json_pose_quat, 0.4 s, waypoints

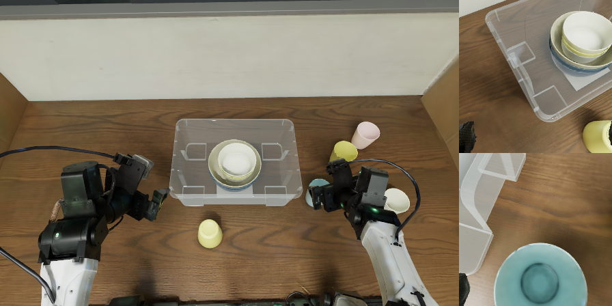R 327 -278 125, 65 18 -74, 26 -96 0, 92. L 284 199 266, 65 -39 -65, -50 -86 2, 92. Camera 21 20 883, 49 -2 -87, -3 -100 1
{"right": {"position": [0.327, -0.278, 0.125], "rotation": [0.050, -0.924, -0.123, -0.358], "gripper": 0.092}, "left": {"position": [0.284, 0.199, 0.266], "rotation": [0.119, 0.877, -0.232, 0.403], "gripper": 0.092}}

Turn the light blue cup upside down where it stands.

{"right": {"position": [0.327, -0.278, 0.122], "rotation": [0.047, -0.927, -0.120, -0.353], "gripper": 0.093}, "left": {"position": [0.289, 0.211, 0.283], "rotation": [0.112, 0.875, -0.233, 0.410], "gripper": 0.093}}
